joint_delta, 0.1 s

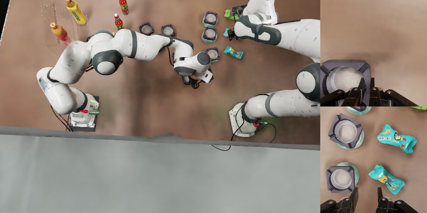R joints 15 -10 2 -144 -1 135 1, 432 -400 182, 0 0 -100, 25 -97 0, 36. L joints -53 52 -31 -82 28 124 -16, 180 -168 38, -4 2 -100, -96 -29 3, 12. Camera -202 12 1210, 18 1 -98, 6 -100 0

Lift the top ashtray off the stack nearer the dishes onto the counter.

R500500500500500500500499 L485512514512518523478492
